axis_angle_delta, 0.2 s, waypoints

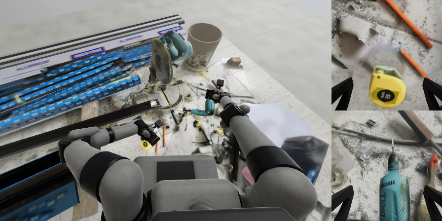R 621 -319 162, 65 -13 -75, -20 -98 0, 89. L 327 138 99, 13 -16 -98, -76 -65 1, 89. Camera 57 79 946, 48 -4 -88, -2 -100 3

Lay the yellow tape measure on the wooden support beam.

right position: -0.9 0.1 -1.1; rotation: 0.07 1.00 0.00 1.5; gripper: 9.0
left position: -0.1 0.4 -1.0; rotation: 0.81 -0.55 0.19 0.4; gripper: 9.0
